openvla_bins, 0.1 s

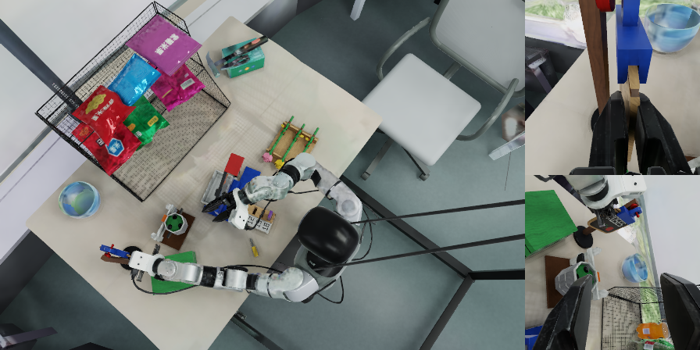R -150 115 1055, -86 46 22, -48 -59 -65, 48. L -411 256 1135, -89 -14 44, 27 -92 27, 5. Camera 1331, 0 -28 -96

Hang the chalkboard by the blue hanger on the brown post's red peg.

128 128 128 128 128 128 149 128 128 128 128 128 128 0
